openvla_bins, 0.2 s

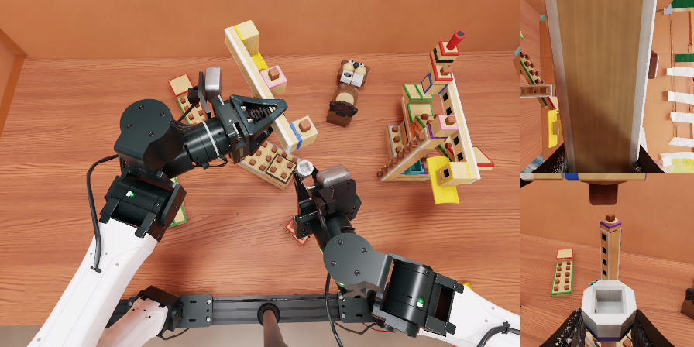R 77 5 508, -32 -78 53, 94 -31 11, 25. L 25 -92 450, 90 -41 16, 3 -31 -95, 31. Camera 796, 0 -34 -94

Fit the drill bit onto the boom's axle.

128 127 125 127 128 128 0 128 128 128 128 128 128 0
